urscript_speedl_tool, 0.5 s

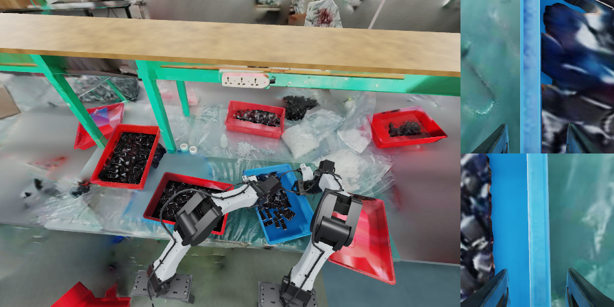R 337 845 482, -26 88 39, 96 20 19, 42. L 118 848 432, 2 89 45, 96 -14 25, 42. Camera 887, 1 77 64, 100 -1 0

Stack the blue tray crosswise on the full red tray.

speedl(in_tool([0.001, 0.001, -0.001, 0.00, 0.00, 0.00]), a=5) # right
rq_move(145) # right
speedl(in_tool([0.000, 0.000, 0.000, 0.00, 0.00, 0.00]), a=5) # left
rq_move(145) # left
